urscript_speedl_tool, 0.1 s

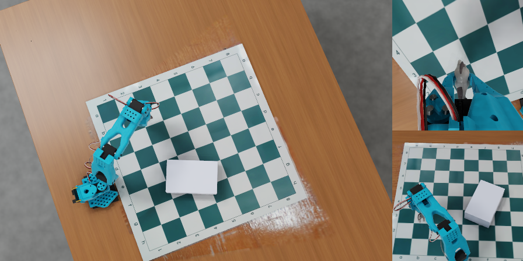R -141 1433 288, 2 100 0, -7 0 -100, 18. Camera 1498, 0 99 17, 100 0 0

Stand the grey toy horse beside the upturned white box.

speedl(in_tool([0.196, 0.132, 0.001, 0.01, -0.04, -1.02]), a=5)
rq_move(228)
